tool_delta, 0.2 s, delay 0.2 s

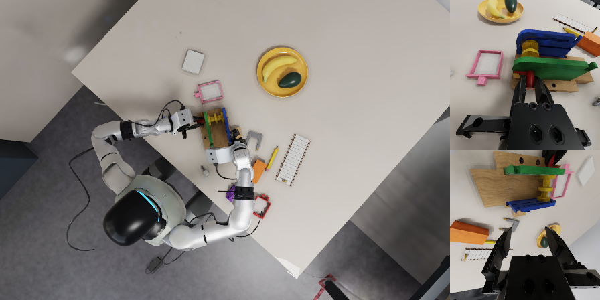R 38 1190 85, -8 90 42, -20 -43 88, 64. L -93 1272 158, 84 51 17, 21 -2 -98, 16. Camera 1327, 0 100 4, 100 0 0

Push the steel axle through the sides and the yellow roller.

R500500500500500500501 L501499499500500500515
